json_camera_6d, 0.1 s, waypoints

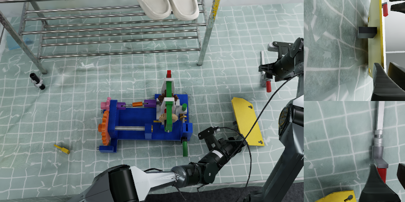R 445 -87 954, 1 29 96, 99 11 -5, 35. L 295 129 869, 71 -34 62, 47 -42 -78, 15. Camera 899, -1 -43 -90
{"right": {"position": [0.445, -0.087, 0.954], "rotation": [0.122, -0.949, 0.291, 0.992, 0.112, -0.050], "gripper": 0.035}, "left": {"position": [0.295, 0.129, 0.869], "rotation": [-0.527, -0.839, 0.137, 0.470, -0.421, -0.776], "gripper": 0.015}}

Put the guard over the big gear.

{"right": {"position": [0.445, -0.087, 0.953], "rotation": [0.113, -0.950, 0.292, 0.994, 0.104, -0.045], "gripper": 0.036}, "left": {"position": [0.311, 0.123, 0.876], "rotation": [-0.519, -0.841, 0.154, 0.466, -0.429, -0.774], "gripper": 0.015}}
